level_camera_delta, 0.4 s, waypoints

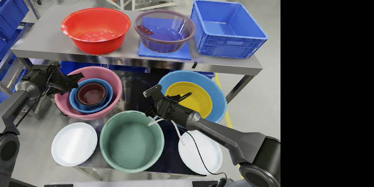R 123 572 366, 8 80 59, -86 35 -36, 29. L -293 544 428, -2 89 46, -84 24 -50, 25. Camera 701, 4 80 60, 100 -4 0

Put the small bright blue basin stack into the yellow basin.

R498505501499501501471 L500500500500500500501
